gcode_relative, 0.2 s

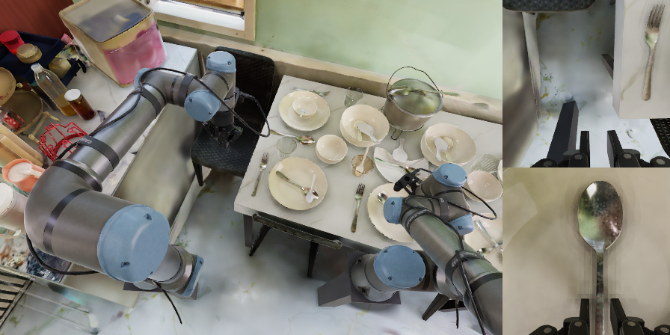R 225 -520 27, 0 0 -100, 62 -78 0, 22. L 375 150 233, -14 4 -99, -27 -96 0, 19. Camera -177 30 1049, 49 2 -87, 5 -100 0

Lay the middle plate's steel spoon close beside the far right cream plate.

T1 G91 G1 X0.5 Y-0.1 Z-2.9 A0.0 B0.0 C0.0 S0.0
T2 G91 G1 X0.0 Y0.0 Z0.0 A0.0 B0.0 C0.0 S19.0
